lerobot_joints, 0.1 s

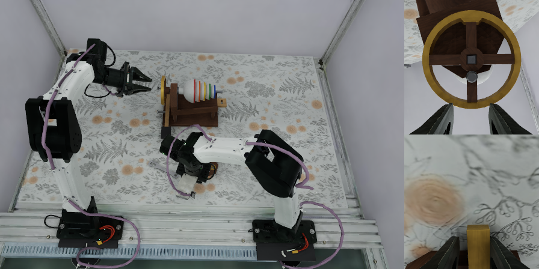R joints 61 110 71 -50 6 -103, 177 -16 16, 8 -4 -100, 28 96 -2, 24. L joints -1 114 95 -51 62 -94, 429 148 196, 14 -89 -44, 96 1 29, 30. Camera -188 -18 956, 49 -2 -87, 1 -100 3
{"right_j1.pos": 60.9, "right_j2.pos": 110.3, "right_j3.pos": 71.0, "right_j4.pos": -50.4, "right_j5.pos": 5.7, "right_j6.pos": -102.7, "right_grip.pos": 26, "left_j1.pos": -1.5, "left_j2.pos": 113.6, "left_j3.pos": 95.3, "left_j4.pos": -50.9, "left_j5.pos": 61.9, "left_j6.pos": -94.0, "left_grip.pos": 33}

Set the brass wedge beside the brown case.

{"right_j1.pos": 60.5, "right_j2.pos": 110.1, "right_j3.pos": 72.6, "right_j4.pos": -51.5, "right_j5.pos": 4.1, "right_j6.pos": -103.1, "right_grip.pos": 4, "left_j1.pos": -1.5, "left_j2.pos": 113.6, "left_j3.pos": 95.3, "left_j4.pos": -50.9, "left_j5.pos": 61.9, "left_j6.pos": -94.0, "left_grip.pos": 33}
